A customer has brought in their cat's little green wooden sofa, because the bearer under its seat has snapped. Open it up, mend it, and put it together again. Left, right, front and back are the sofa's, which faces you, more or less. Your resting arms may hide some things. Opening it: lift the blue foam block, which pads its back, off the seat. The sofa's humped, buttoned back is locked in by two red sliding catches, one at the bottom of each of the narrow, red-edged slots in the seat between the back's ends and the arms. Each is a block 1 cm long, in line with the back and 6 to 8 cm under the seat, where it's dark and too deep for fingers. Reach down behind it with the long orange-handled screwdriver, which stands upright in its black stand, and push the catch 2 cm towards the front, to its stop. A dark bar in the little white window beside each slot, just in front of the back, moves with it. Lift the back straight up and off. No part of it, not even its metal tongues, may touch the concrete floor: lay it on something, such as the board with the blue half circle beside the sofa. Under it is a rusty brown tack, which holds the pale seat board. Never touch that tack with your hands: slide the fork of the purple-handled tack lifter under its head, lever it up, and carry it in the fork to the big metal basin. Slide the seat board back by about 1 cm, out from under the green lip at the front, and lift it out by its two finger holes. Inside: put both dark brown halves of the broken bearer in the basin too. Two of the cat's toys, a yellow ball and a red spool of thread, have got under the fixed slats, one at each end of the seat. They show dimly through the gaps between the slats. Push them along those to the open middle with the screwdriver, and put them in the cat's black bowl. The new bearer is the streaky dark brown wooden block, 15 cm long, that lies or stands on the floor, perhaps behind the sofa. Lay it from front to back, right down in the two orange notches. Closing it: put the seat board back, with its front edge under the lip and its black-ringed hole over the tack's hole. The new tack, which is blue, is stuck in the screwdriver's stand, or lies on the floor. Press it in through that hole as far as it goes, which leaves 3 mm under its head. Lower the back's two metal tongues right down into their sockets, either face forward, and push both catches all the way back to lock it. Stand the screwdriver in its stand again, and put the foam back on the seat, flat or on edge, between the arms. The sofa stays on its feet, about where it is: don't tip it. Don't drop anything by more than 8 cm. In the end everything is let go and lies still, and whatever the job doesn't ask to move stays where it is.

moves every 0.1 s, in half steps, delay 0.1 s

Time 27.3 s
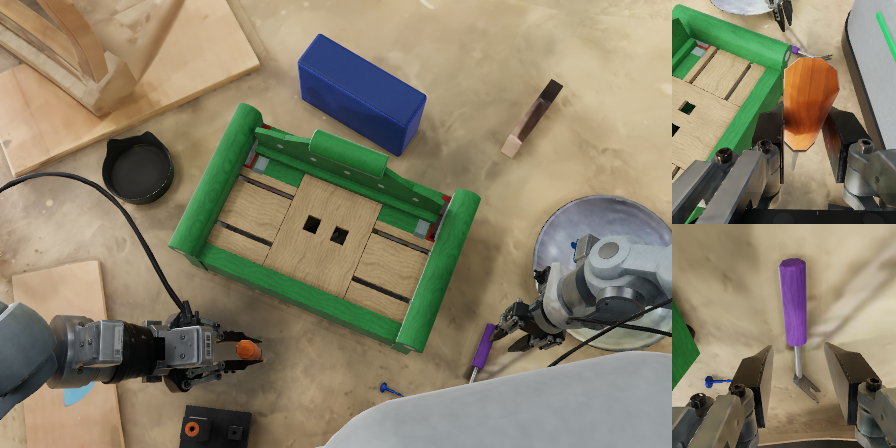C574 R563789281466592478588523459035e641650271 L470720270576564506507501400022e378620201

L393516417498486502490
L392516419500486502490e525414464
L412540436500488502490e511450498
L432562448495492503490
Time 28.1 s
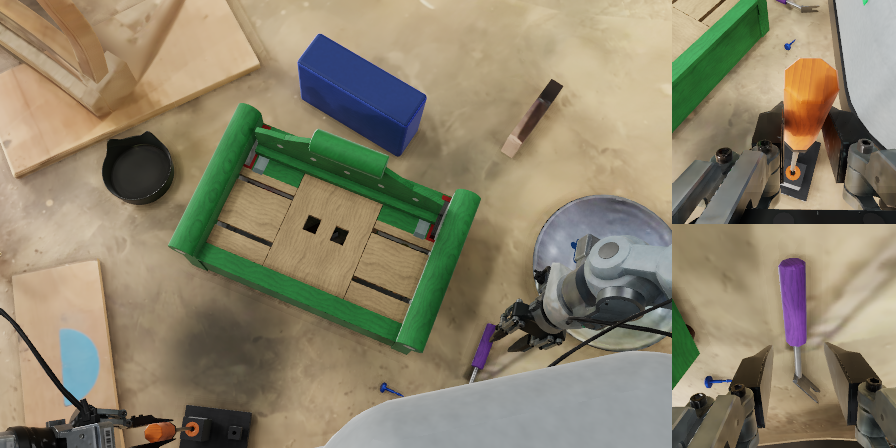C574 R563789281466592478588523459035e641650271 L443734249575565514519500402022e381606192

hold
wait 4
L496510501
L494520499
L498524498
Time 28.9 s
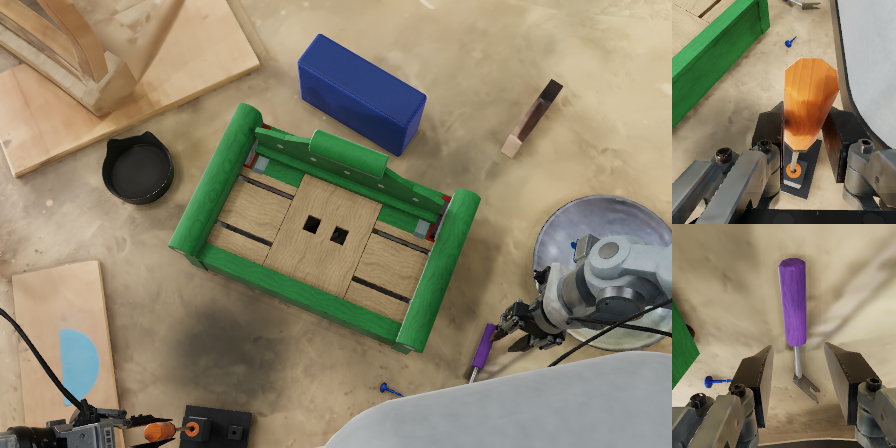C574 R563789281466592478588523459035e641650271 L442735249574565515519500402022e380608193

L500520498
L502516500
L502514500
L502508500
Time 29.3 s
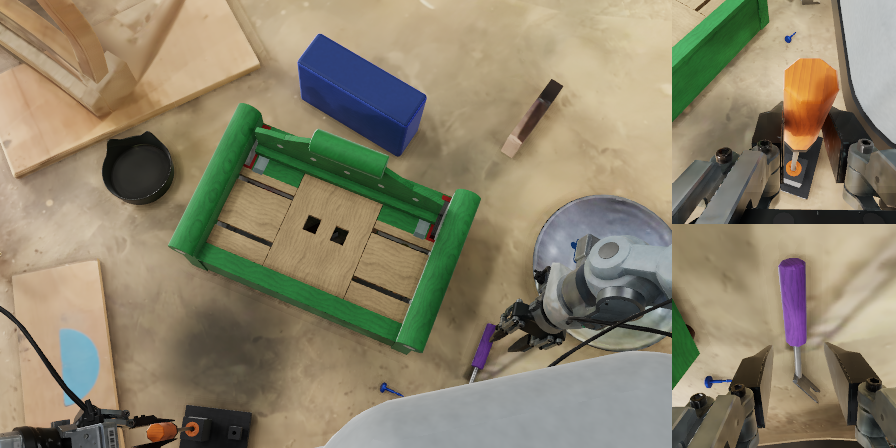C574 R563789281466592478588523459035e641650271 L442739249575565515519500402022e379610195

L502504500
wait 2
L500520500
L500538500
L500548498
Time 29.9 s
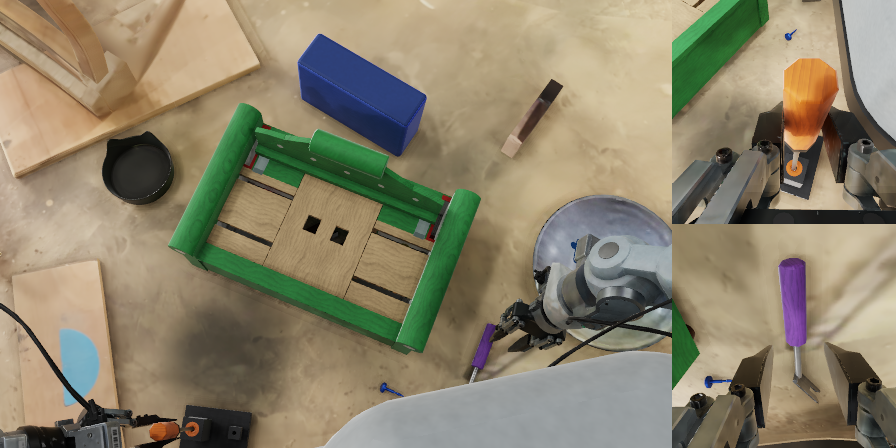C574 R563789281466592478588523459035e641650271 L443742249575565515519500402022e379613196

L500548498
L500544498
L498540498
L498534498
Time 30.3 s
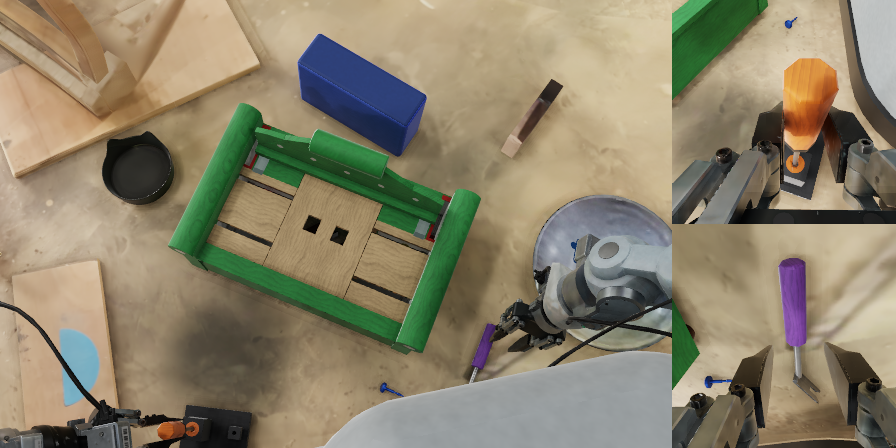C574 R563789281466592478588523459035e641650271 L443751249574565515519500402022e377620201

L498528498
L500516498
L500506498
hold
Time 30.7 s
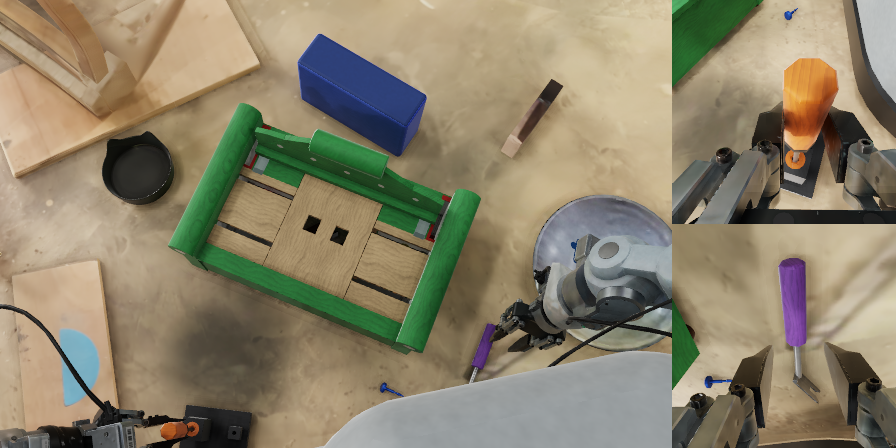C574 R563789281466592478588523459035e641650271 L443756249574565515519500402022e377623203

hold
L500500500498500500527
L500500500498500500527
L500500502500500500520
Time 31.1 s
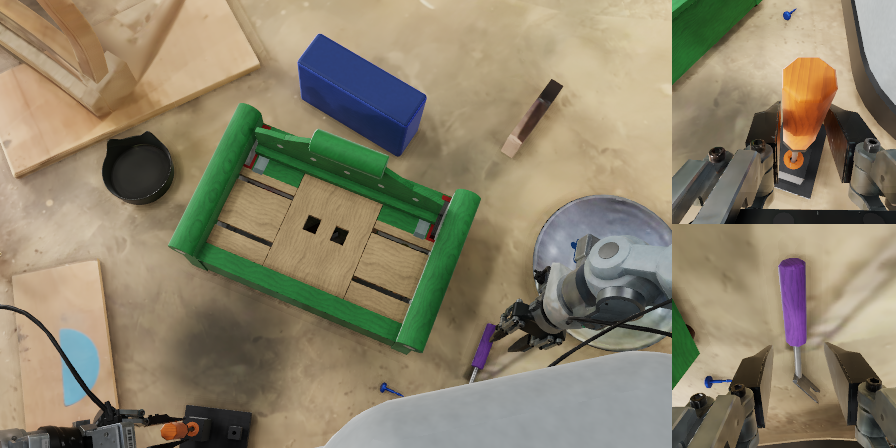C574 R563789281466592478588523459035e641650271 L443756249575565514519499402035e377623203

L500500502500500500505
hold
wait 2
L496478501
L490456500
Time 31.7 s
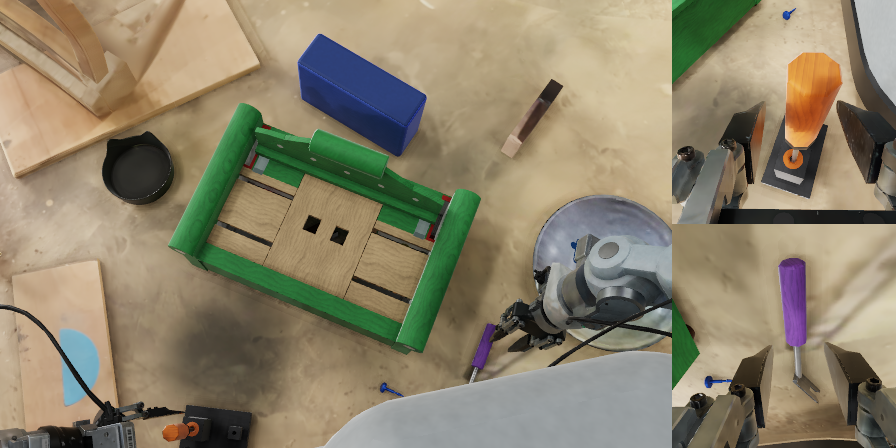C574 R563789281466592478588523459035e641650271 L443755248575565514519499402047e377622202

L489424506
L492404511504502501500
L525418553511504506500
L558440589514506511500
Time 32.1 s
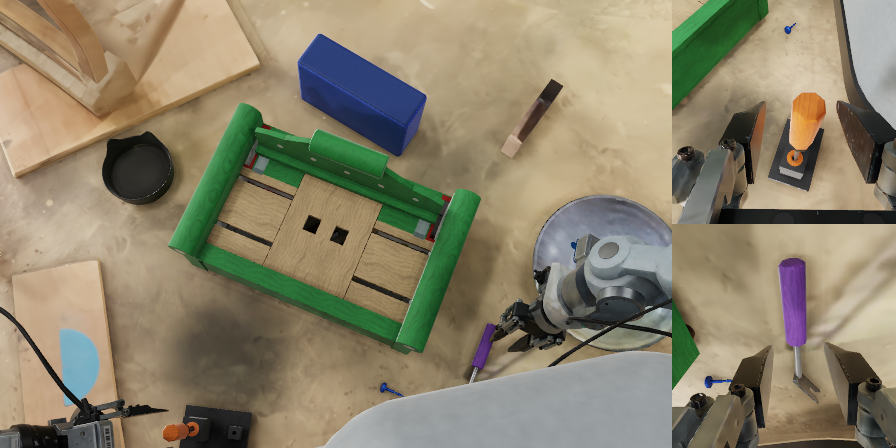C574 R563789281466592478588523459035e641650271 L440741251573567514519500402047e378613197

L583454608519512507500
L581468609519516505500
L582478612519516505500
L576482613519518505500
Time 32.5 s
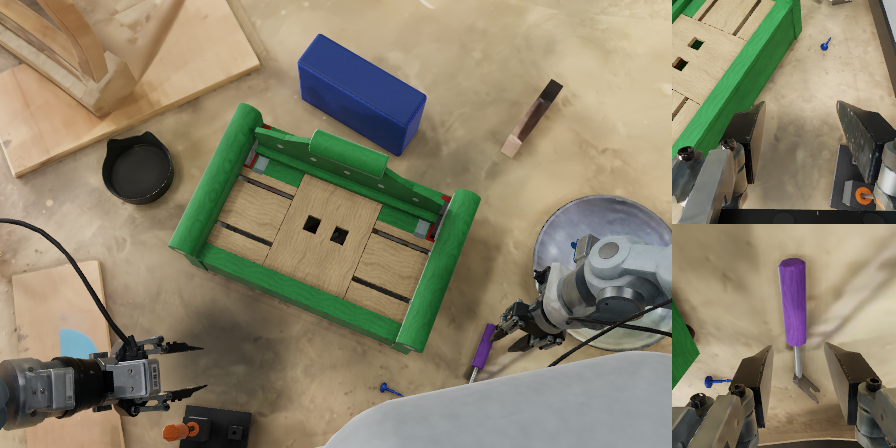C574 R563789281466592478588523459035e641650271 L454734272570570517511513401047e378618200

L576484613520518503500
L571488616520518503500
L568490613519518505500
L565492615519516505500e519592580
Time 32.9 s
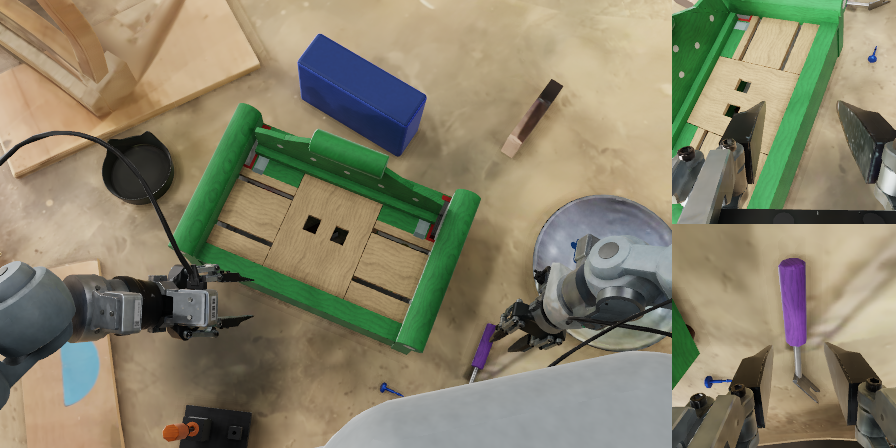C574 R563789281466592478588523459035e641650271 L470732295570570517497526404047e377634215

L565492615521516506500e527592580
L567496615521514506500
L566506613529512511500
L565510617536508516500
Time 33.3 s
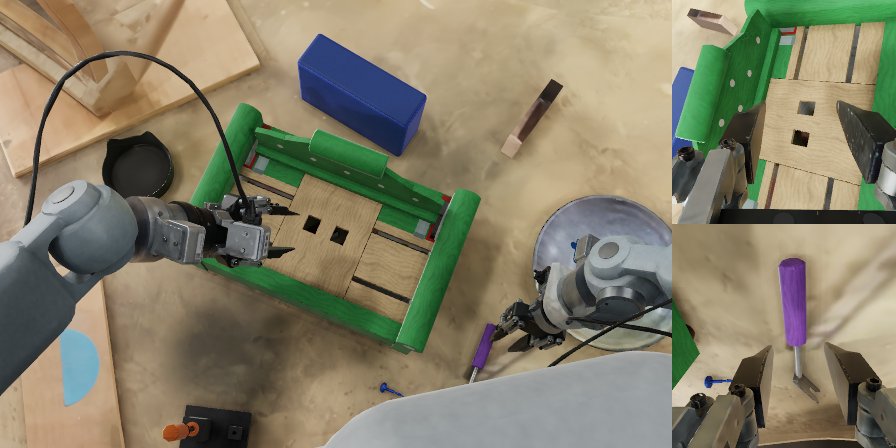C574 R563789281466592478588523459035e641650271 L484732318568571520483541410047e383651232

L560522598543500522500
L558532587552496525500
L547534547543496520500e534552516
L539530521530496513500e528546505
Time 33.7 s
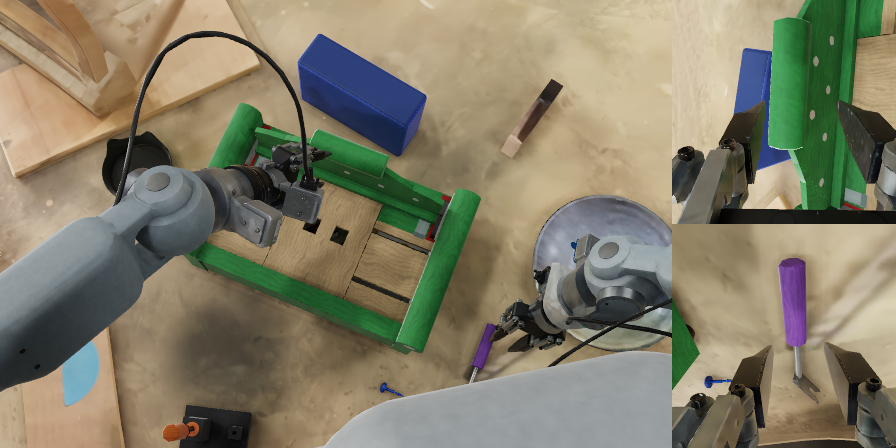C574 R563789281466592478588523459035e641650271 L494736341555570546475566429047e390661244

L517518507515498509500
L513506494
hold
hold
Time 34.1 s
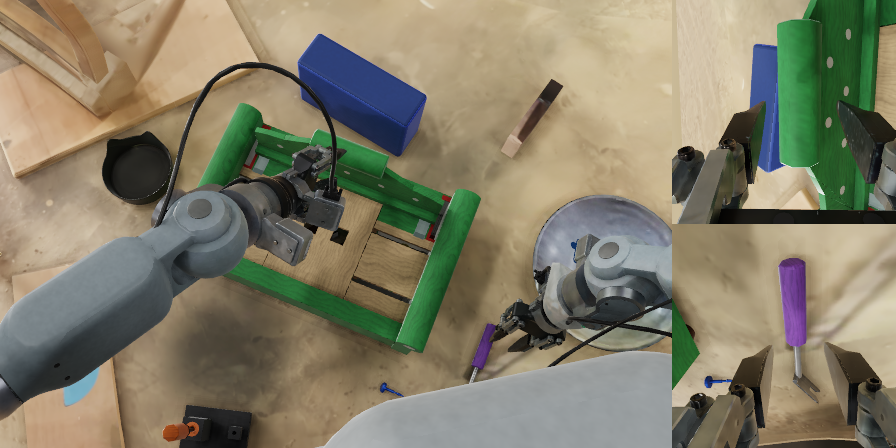C574 R563789281466592478588523459035e641650271 L498739343550568553472571436047e393666245

L505512509498500500500
L511526520
L513534529
L511538532
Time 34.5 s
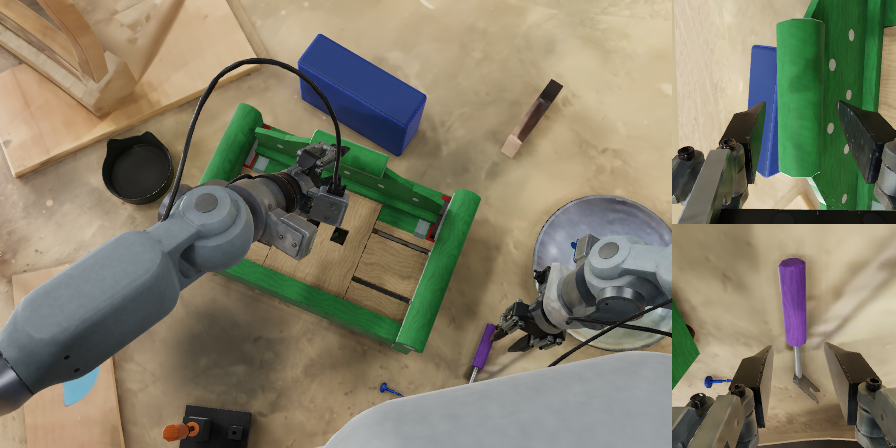C574 R563789281466592478588523459035e641650271 L500742345551568553472571435047e395668247

L507532528
L504526523
L502514513
L499504504
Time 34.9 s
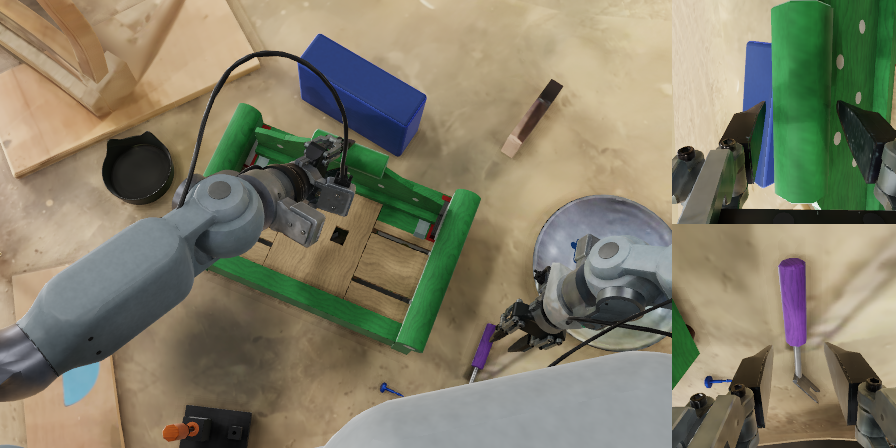C574 R563789281466592478588523459035e641650271 L501748350550568553472571435047e399671251

hold
hold
L500500500498500500475
L500500500498500500475
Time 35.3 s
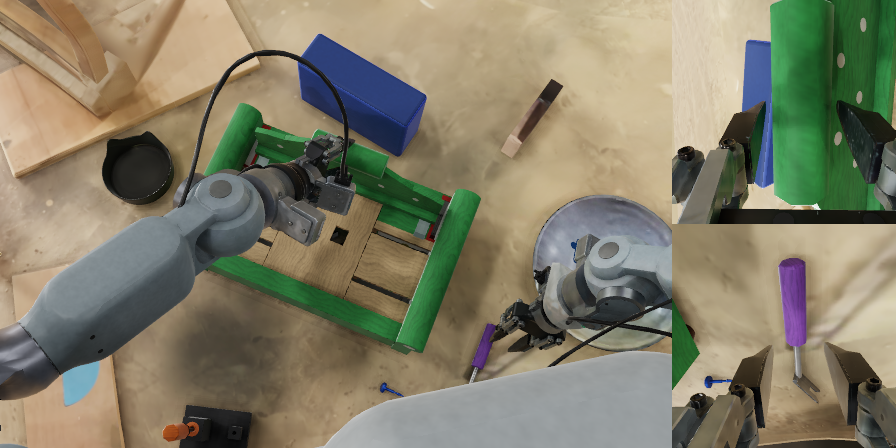C574 R563789281466592478588523459035e641650271 L501748350550569553472571435043e400671251

L500500500500500500483
L500500500500500500487
L500500500500500500487
L500500500500500500487
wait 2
L500488500
L500476500
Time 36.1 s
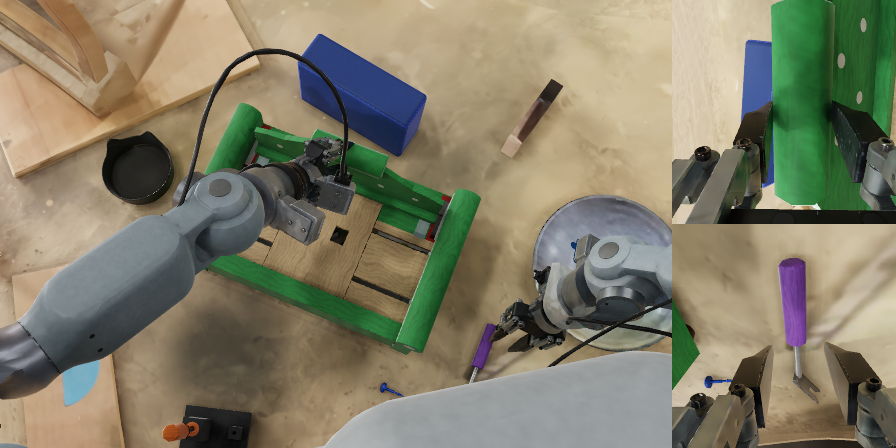C574 R563789281466592478588523459035e641650271 L501748350550569552472570435036e399670251

L502456500
L502442500
L502428502
L502420502
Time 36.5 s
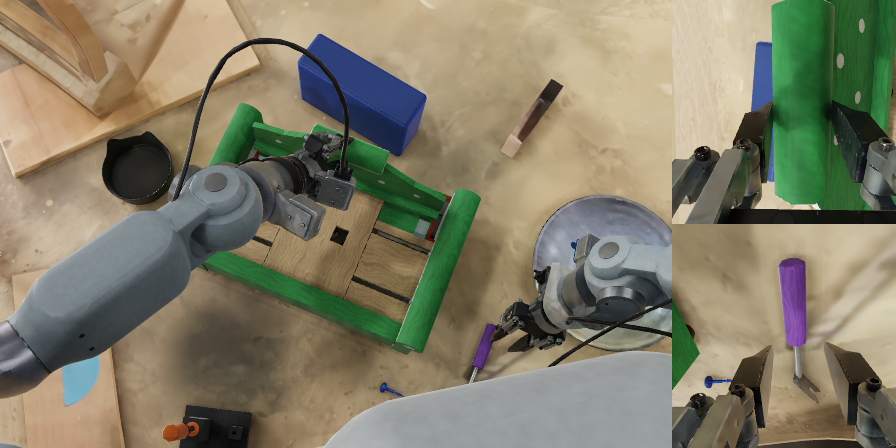C574 R563789281466592478588523459035e641650271 L501741350550569552472570434036e398668252

L504410503
L503402505
L492394499498506502490
L479390490495510505490
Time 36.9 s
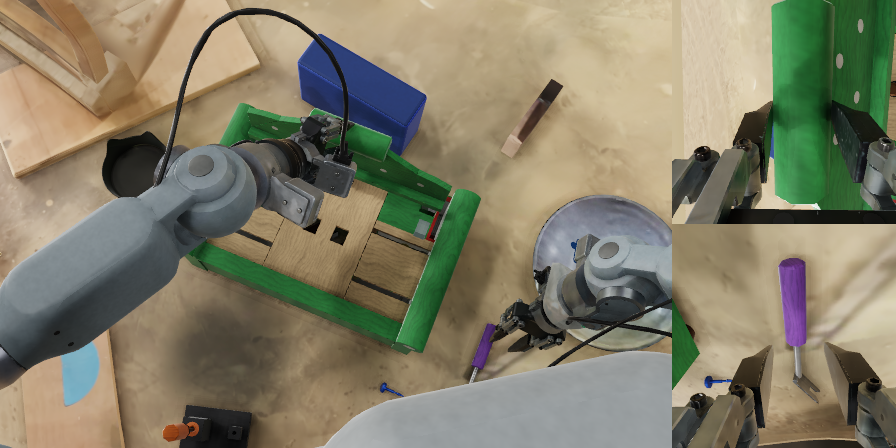C574 R563789281466592478588523459035e641650271 L500725349550571550471568433036e394662252

L447420479486522510490e472452497
L426456461477532514490e474454496
L403488463474530520490
L404496467476528522490
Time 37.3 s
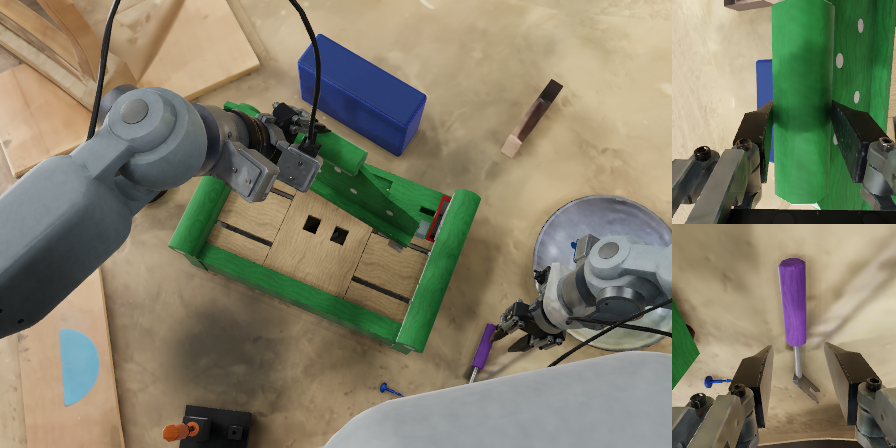C574 R563789281466592478588523459035e641650271 L489714340551581528452554431036e390653253

L409506464478530525490
L407514462478530525490
L409520460478530525490
L412526458479530527490
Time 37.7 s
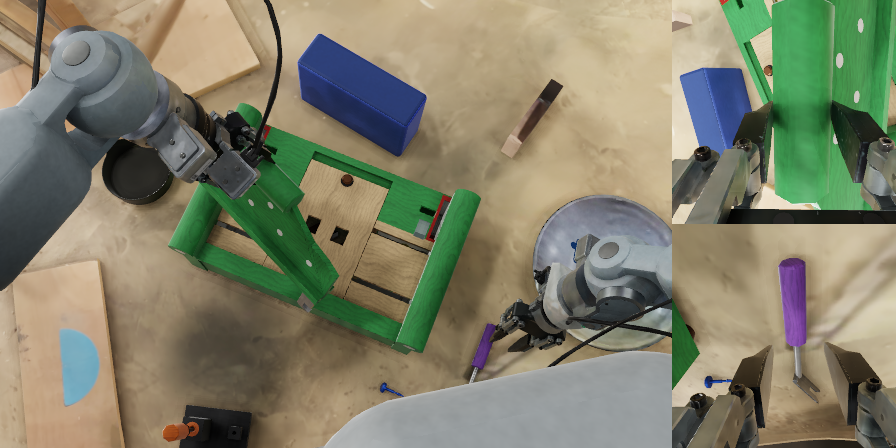C574 R563789281466592478588523459035e641650271 L470717330538592502428531437036e388646256

L414534457481532529490e501460527
L414538457483532529490e501456527
L408544456484532532490
L409550452484532532490
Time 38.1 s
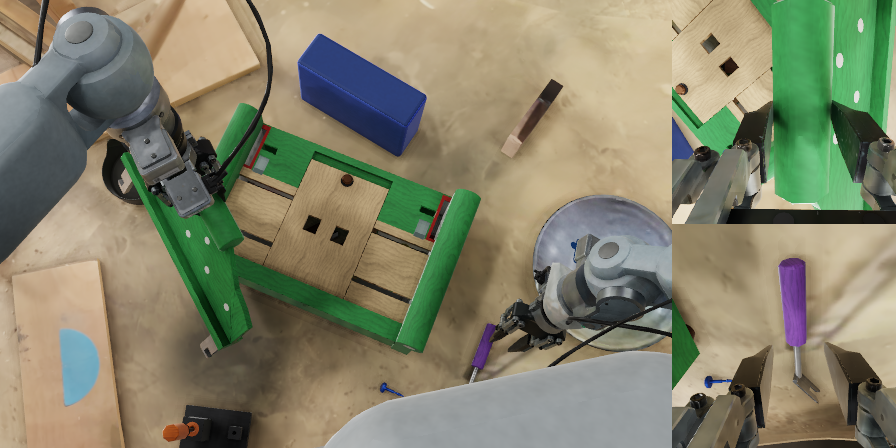C574 R563789281466592478588523459035e641650271 L451725320516597482411506455036e389639261

L411556450486532534490e507454528
L409560452490532537490e508466524
L409566450492534535490
L412570446492534535490
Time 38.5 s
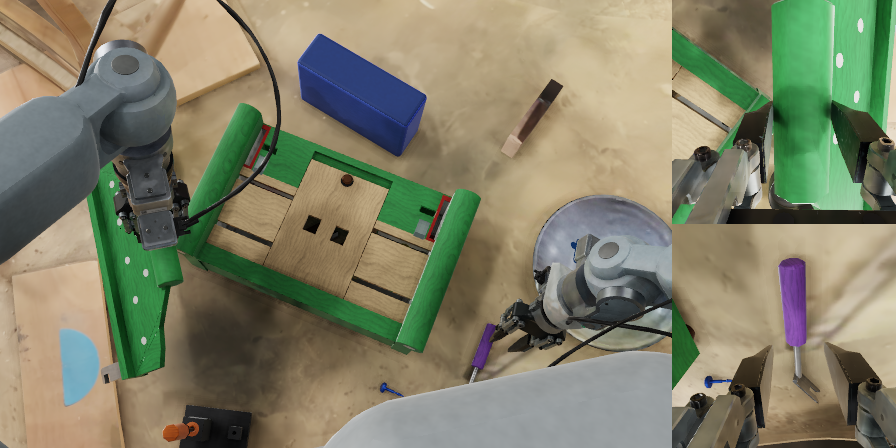C574 R563789281466592478588523459035e641650271 L432737311486595474405479477036e390633265

L416580443492532535490
L419586441494534535490e515516517
L419590441496534534490e519516521
L414590445498532536490
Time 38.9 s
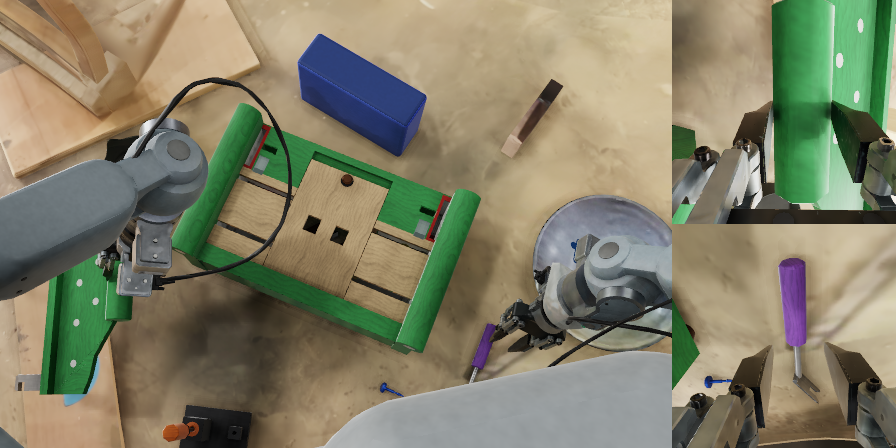C574 R563789281466592478588523459035e641650271 L414754301456587479411455501036e393639267

L416596443500530535490
L421604442500528533490
L432600450501522527490e542556526
L444596462502518523490e551554531
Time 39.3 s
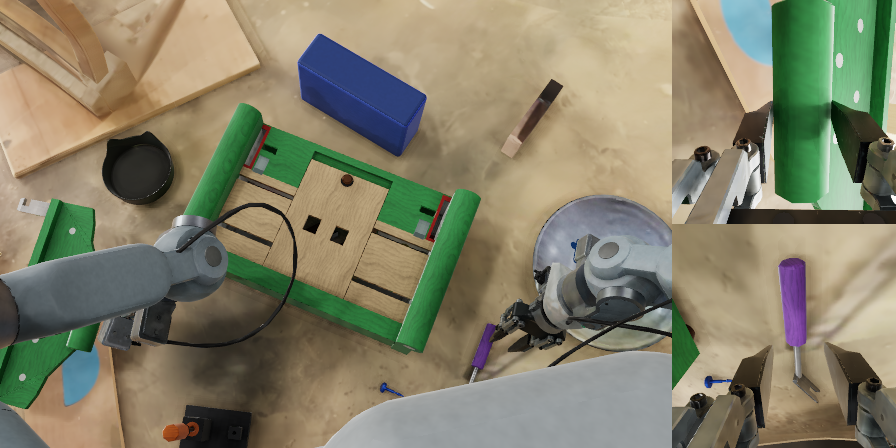C574 R563789281466592478588523459035e641650271 L399771293435575491425436517036e396648268

L460568485502512514490
L475552490499504508490
L487524502
L493504503
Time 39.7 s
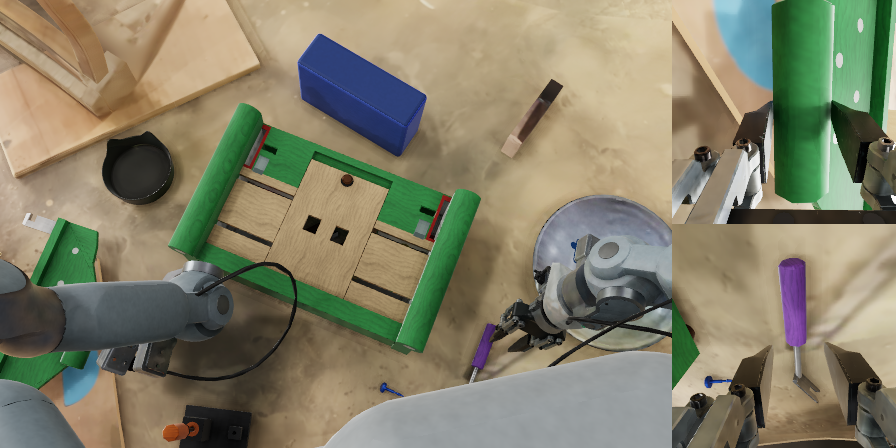C574 R563789281466592478588523459035e641650271 L392788288427569498433430523036e405658272

L494496501
L496498501
L496498501
L494496501
L496498501
hold
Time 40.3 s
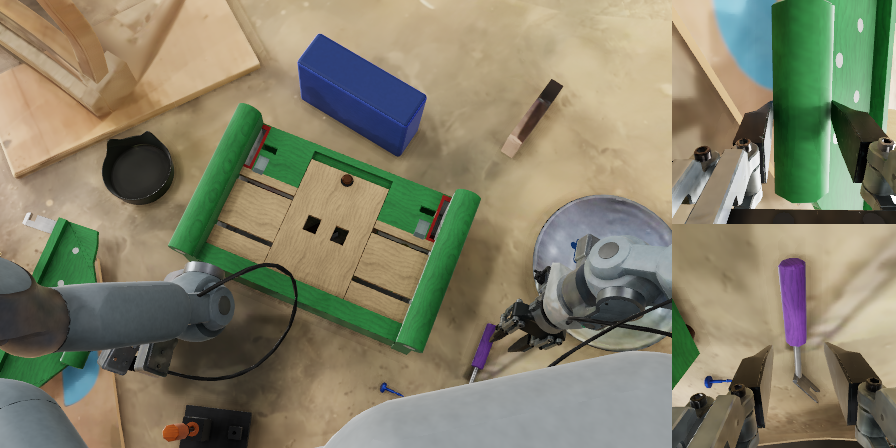C574 R563789281466592478588523459035e641650271 L391788288427568498433429523036e406659272

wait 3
L500516500502500502490
L500532500503500505490
L504536499
L502532498
L500516502e518508511
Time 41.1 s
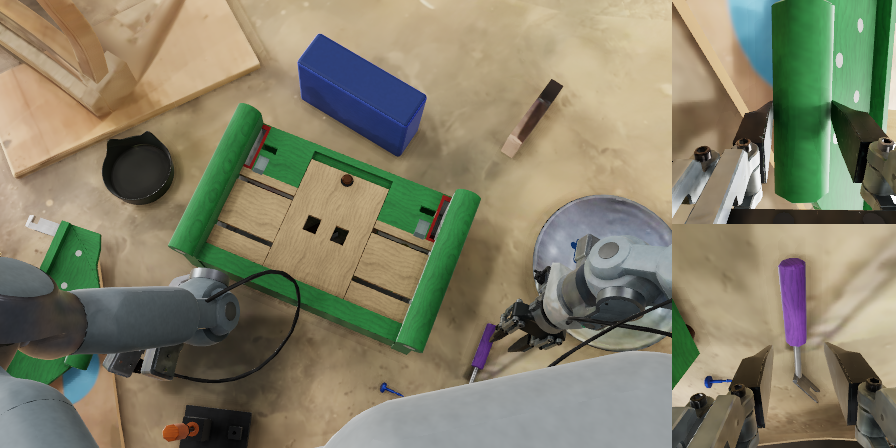C574 R563789281466592478588523459035e641650271 L391794288425567499435427522036e409663272

L502506502e512500512
L501500504
L499498506
L501500504
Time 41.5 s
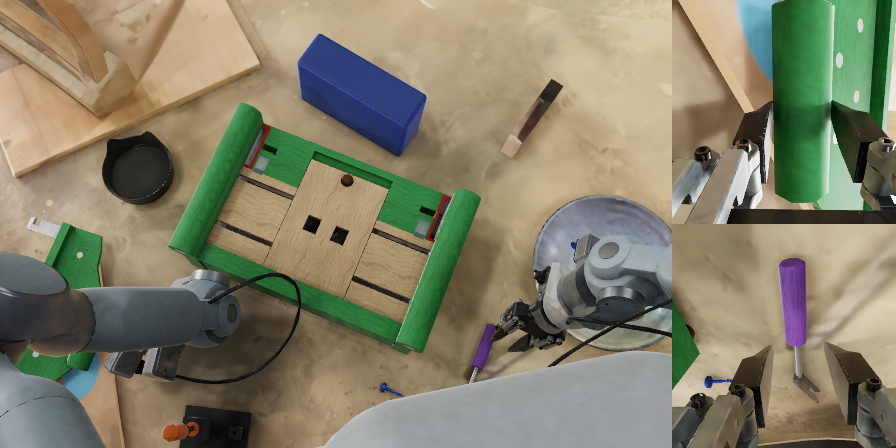C574 R563789281466592478588523459035e641650271 L391795287425566499435427522036e411664274

L501500504
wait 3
L502500500500500500514
L500500500500500500510
L500500500500500500507
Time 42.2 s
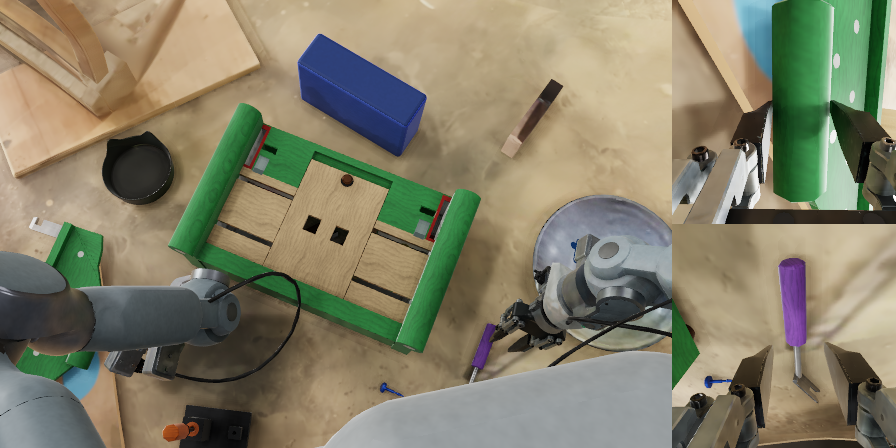C574 R563789281466592478588523459035e641650271 L391795288425566499435427522041e411664274

hold
hold
hold
R497518506 L517484493
R494534509500498500500 L535466488
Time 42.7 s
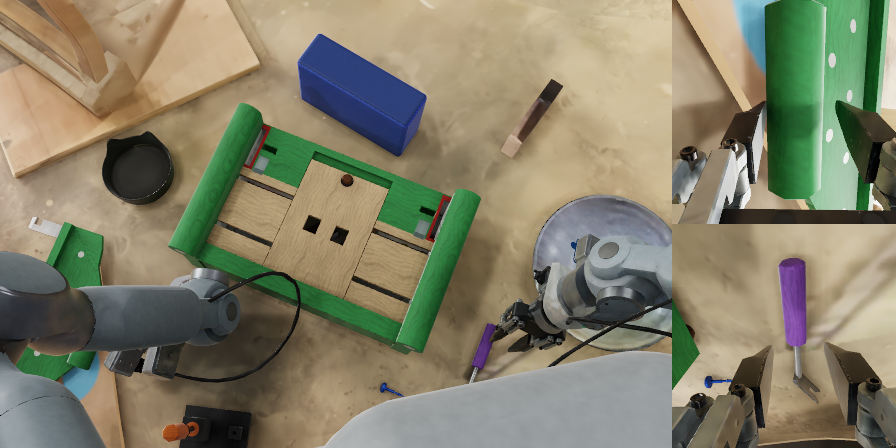C574 R563789281466592478588523459035e641651271 L392794288425566499435427522045e411663274

R490544508 L543464485
R493546507502498500500 L541466485e506474523
R495542505 L524482488e514478527
R498536502 L508494499
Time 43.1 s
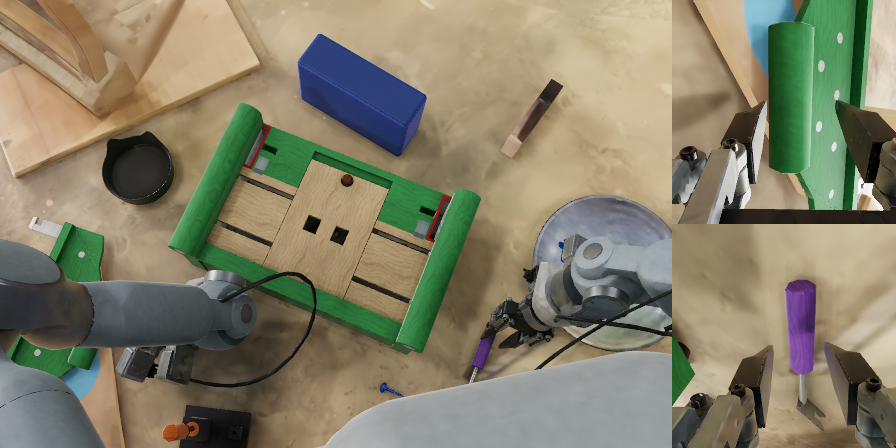C574 R561797283466592479589523460035e637656273 L398788286425566499435427521045e411660276

R498528502 L501500496
R498524502 L503500496
R498516500 L503500496e515492519
R500506498 L503500496e515492519
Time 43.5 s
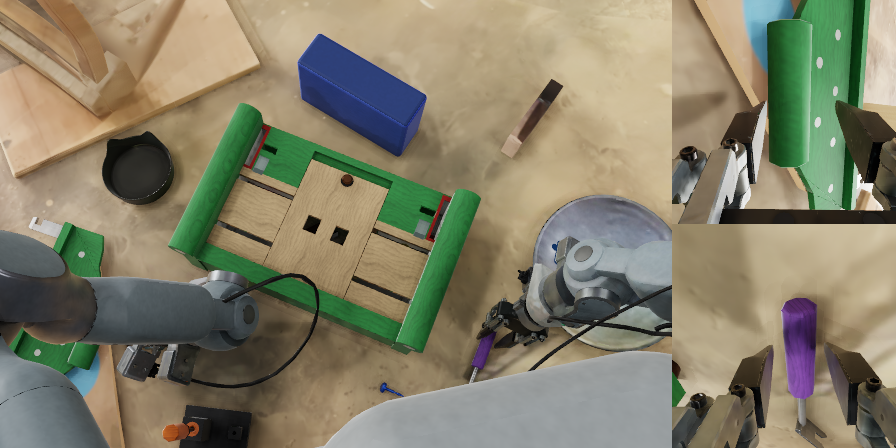C574 R561802283466592479589523460035e635660274 L399787285425566499435427521045e412658278

R500502498
hold
L499502494
L499502496
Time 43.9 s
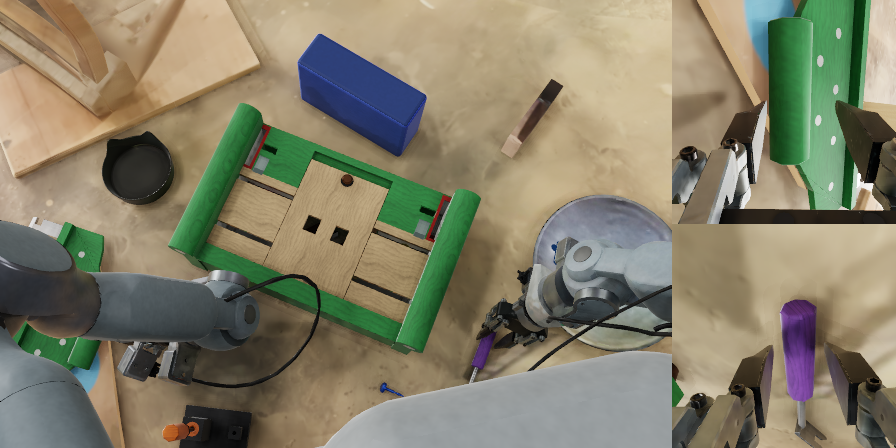C574 R561802283466592479589523460035e635660274 L399787286425566499435427522045e413658280

hold
hold
hold
hold
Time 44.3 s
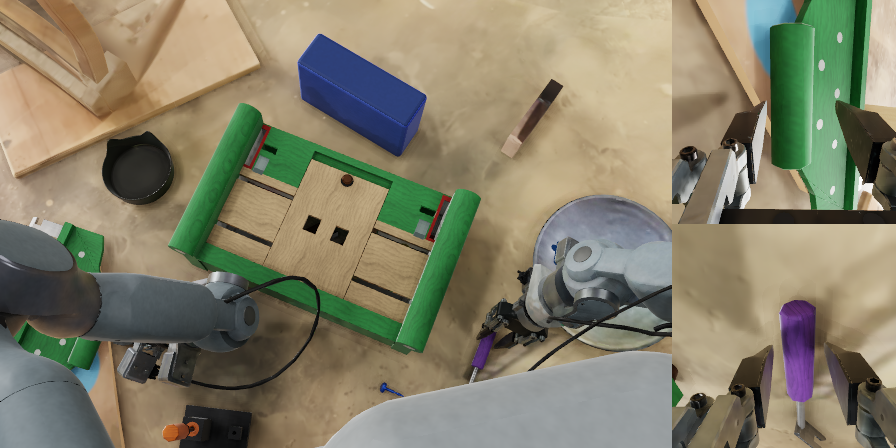C574 R561802283466592479589523460035e635660274 L399787285425566499435427522045e413657280

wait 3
R500500500500500500474 L510484514502482490500
R500500500500500500474 L522470528501464480500
R500500500500500500483 L529452556505450472500
R500500500500500500489 L535446559506442466500e460422497
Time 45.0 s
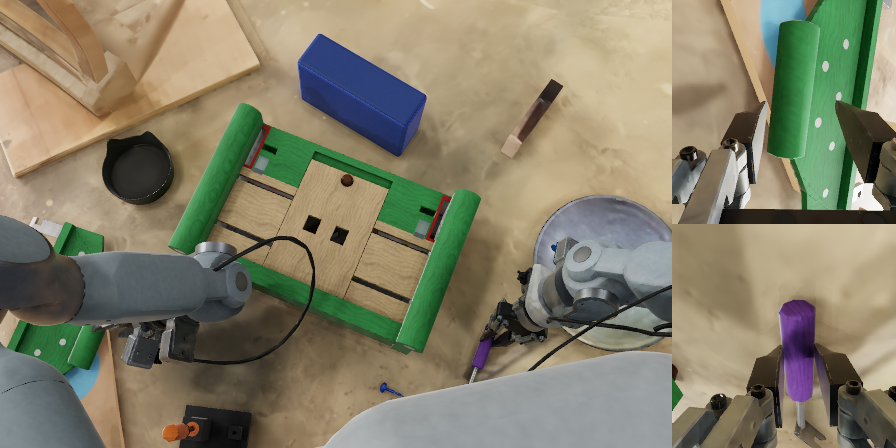C574 R561802283466592479589523460021e635660274 L402784287434574486425434509045e409651280

R500476500500500500489 L531442566508438465500e461426491
R500452500500500500489 L529440568506438466500
R496414511504498501490 L527442566506438466500
R490386523508496503490 L527444568506440466500
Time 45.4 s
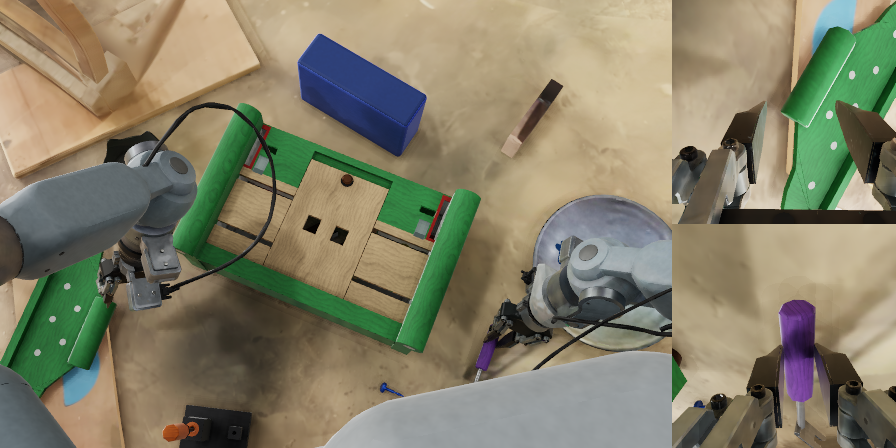C574 R562796283467592478589522461021e638656273 L411772298467587464415456470045e402638278

R486372548517492509490 L526444563506438466500
R485372566526486513490 L524444563506438466500
R485372575528484513490 L522444561504438466500
R483370572528484515490 L522444559503438468500
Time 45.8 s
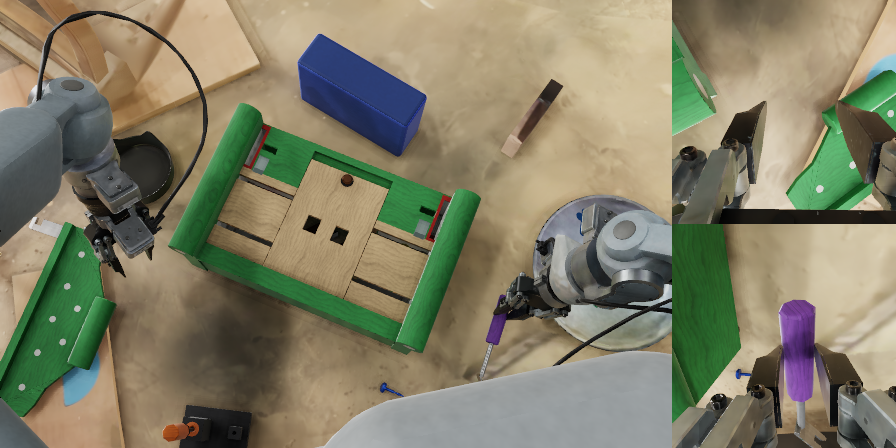C574 R561775291465593486590530469021e645642269 L419762309504592460426476437045e396634273

R483370574530484513490e526434454 L522446559503438468500
R485372575532484514490 L523448555504438466500
R471374572538482515490 L523450553504438466500
R467378573542480513490 L524450551501440468500
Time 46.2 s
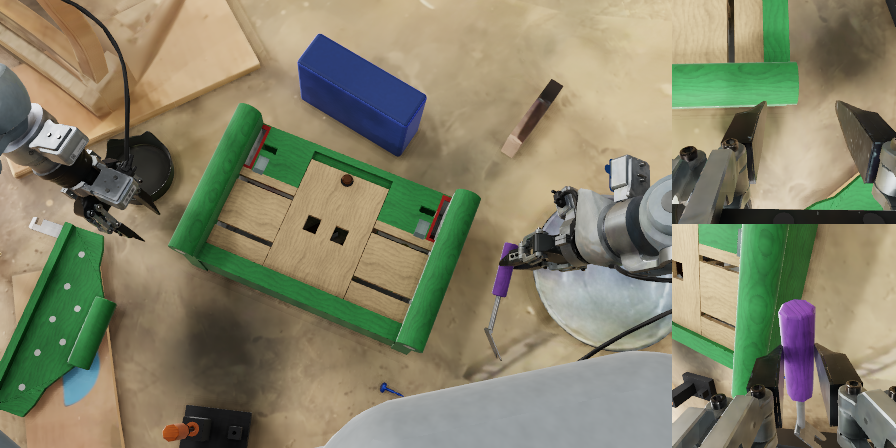C574 R558747308456589504589545491021e650627260 L427749323548585477463495407045e391634266

R441384569550474515490 L528448551502440466500
R428394567558470514490 L530448552504440466500
R412410550560468514490 L524460537503450472500
R407424543561470513490 L527468523500464476500
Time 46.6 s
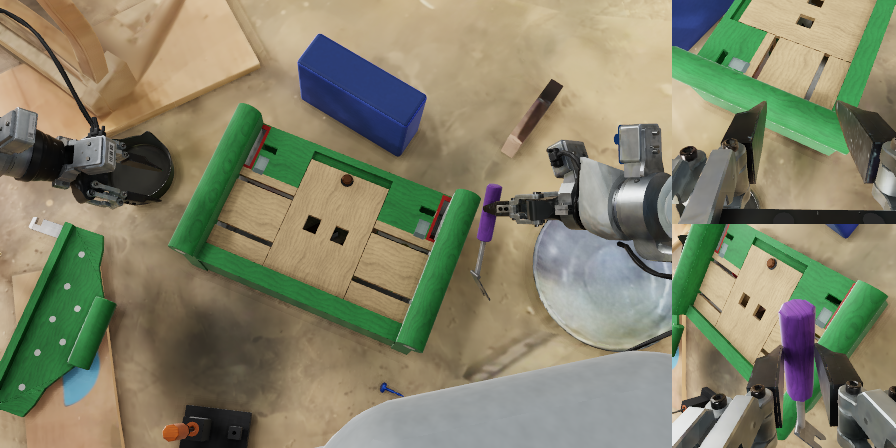C574 R547725323444578527583549528021e652621255 L433737335571570506507501400045e385636256

R410434529559466512490 L519484507500482488500
R415438522557462510490 L505498497
R430442520556462508490 L503498496
R434440519556460506490
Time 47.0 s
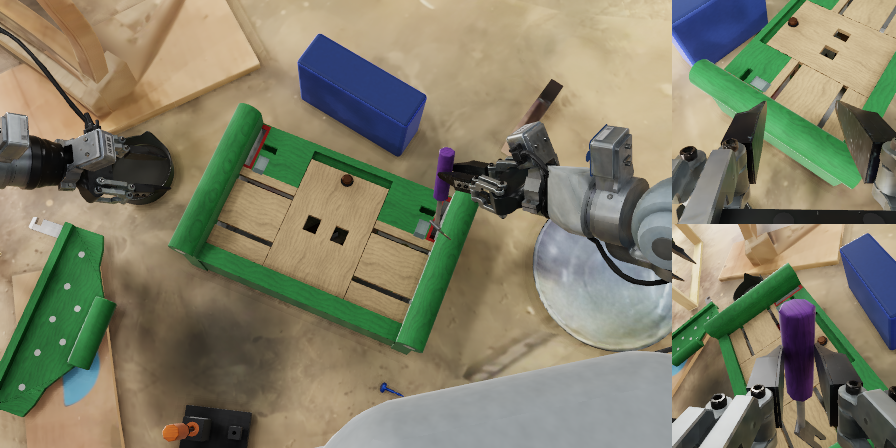C574 R529711330430558541566532568021e651624258 L436735337575565515520501402045e383636251

R447444515555458501490
R451442514553456501490
R455438517555458499490
R457438517557458500490
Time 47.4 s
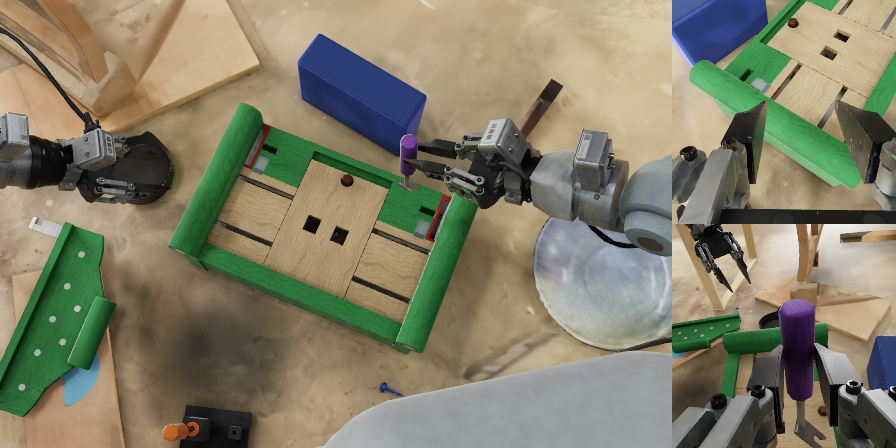C574 R517699332416541535539500592021e650629262 L436734337575564515520501402045e383636251

R452430508557460502490e491532519
R452424508558462504490e489534518
R445470487550480503490
R442522472544498502490
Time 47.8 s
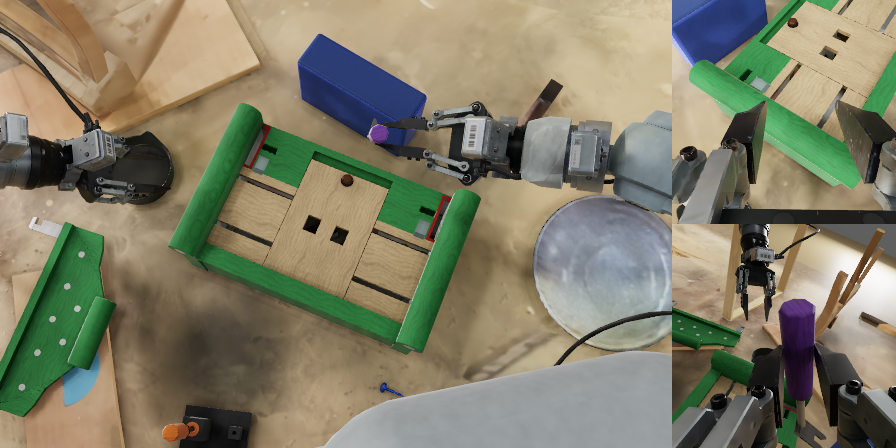C574 R508687332407529524513464593021e648634266 L436734337575564515519501402045e383636251

R444580450529502495490
R453614455518506487490
R464630463513508484490
R467632468513508484490
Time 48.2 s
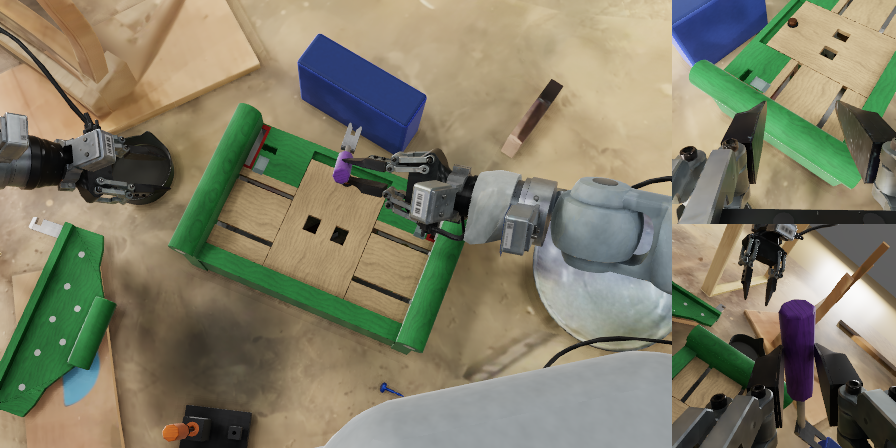C574 R497705326410528534510439578021e642648270 L436734337575564515519501402045e383636251

R468634472513510482490
R469636470513510482490e451596490
R472630473513508484490e450592481
R477628480511508486490
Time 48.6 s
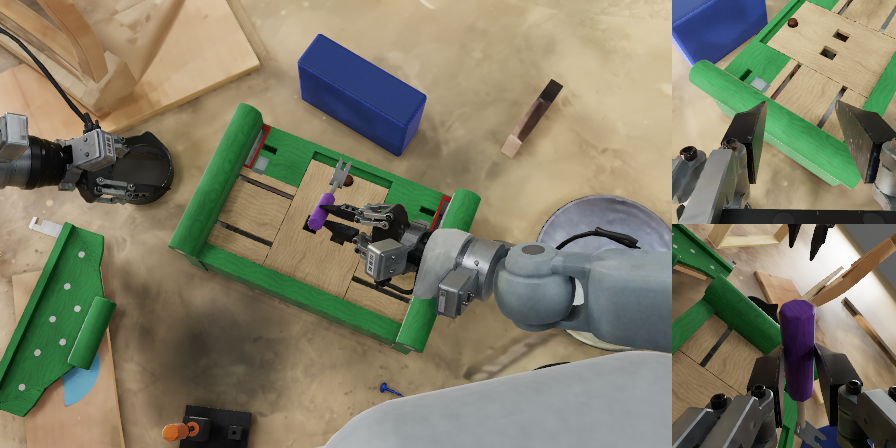C574 R490732319417535543506429570021e633665271 L436734337575564515519501402045e383636251

R488610490508506491490
R495594493503504494490
R504574501
R502556502
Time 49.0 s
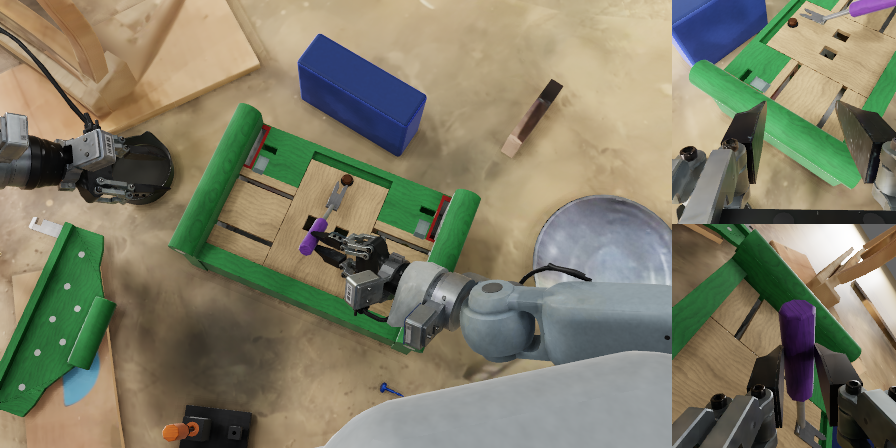C574 R487752317420538547504425566021e624677269 L436734337575564515519501402045e383636251

R504530503
R504508503
R500496502
R500496502
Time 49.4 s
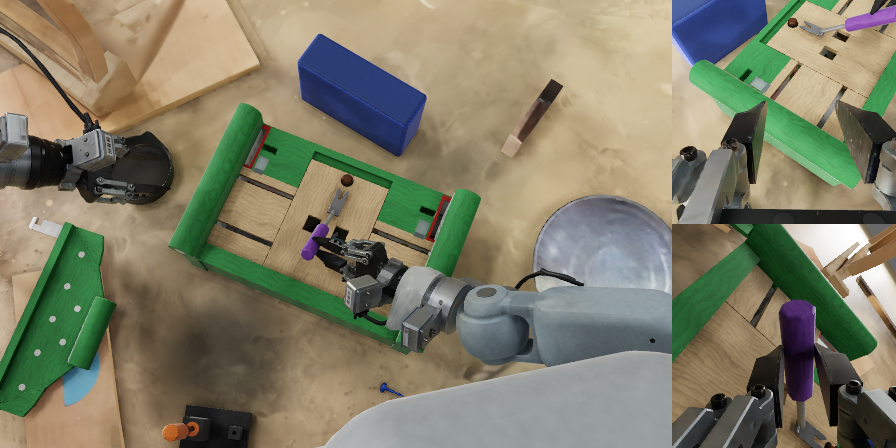C574 R487758317421538548504425567021e622680269 L436734337575564515519501402045e383636251

R500496502
R500496502
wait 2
R501504504
R501510506498498498490
R501512508
R499508508
R501506506
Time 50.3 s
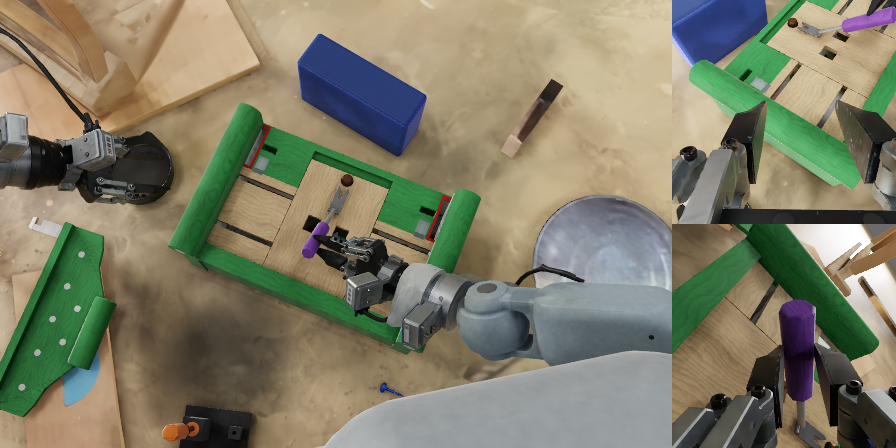C574 R487759318420539547503426567021e622680269 L436734337575564515519501402045e383636251

R504504511
R507502515
R509502520
R511502520
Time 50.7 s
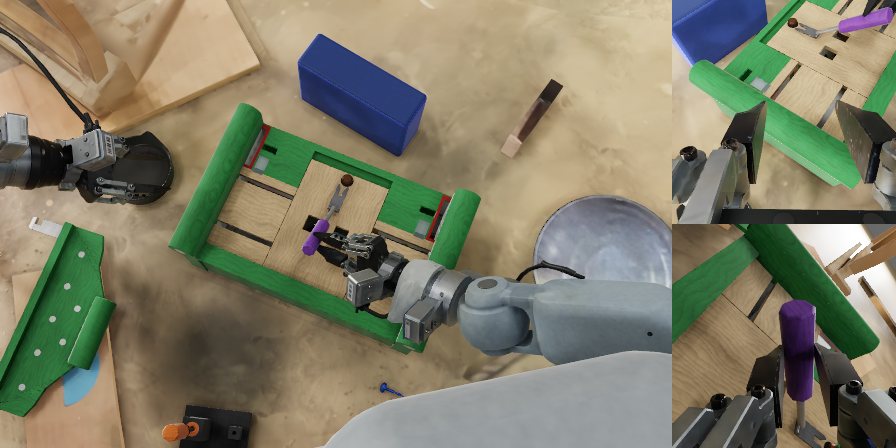C574 R487760319420538546503426567021e622680270 L436734337575564515519501402045e383636251

R509502520
R508502514
R505502507
R504502503
